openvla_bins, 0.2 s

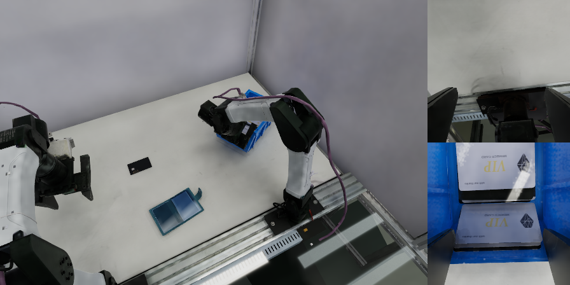R 86 -21 978, 40 2 91, 79 49 -36, 88. L -381 151 663, -3 48 87, 96 -22 16, 87. Camera 815, 0 -62 -79

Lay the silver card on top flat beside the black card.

129 128 128 127 129 125 255 128 128 128 128 128 128 255
